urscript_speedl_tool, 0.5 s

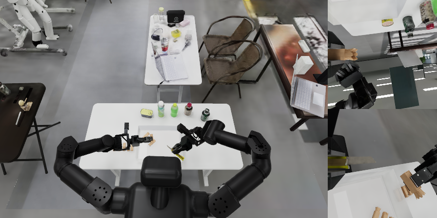R 72 1146 422, -71 66 -23, 11 43 90, 23. L -83 1135 492, 99 7 15, 9 -99 -13, 17. Camera 1378, 0 84 54, 100 0 0

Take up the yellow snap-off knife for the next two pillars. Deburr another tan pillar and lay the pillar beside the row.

speedl(in_tool([-0.091, 0.039, -0.095, -0.25, -0.11, 0.31]), a=5) # right
rq_move(255) # right
speedl(in_tool([0.021, -0.044, -0.136, 0.34, -0.06, 0.00]), a=5) # left
rq_move(255) # left
